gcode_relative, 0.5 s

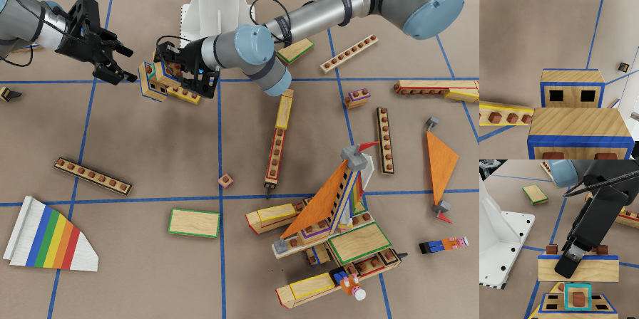R 301 -222 184, -13 68 -73, 98 19 1, 82. L 270 -143 159, -37 -71 -60, 13 -68 73, 64. Camera 851 -9 816, -41 6 -91, 5 100 5

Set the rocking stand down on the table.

T1 G91 G1 X-6.3 Y36.7 Z-23.9 A-0.4 B0.7 C-0.6 S47.4
T2 G91 G1 X-0.2 Y-0.2 Z0.8 A0.0 B0.0 C0.0 S24.7
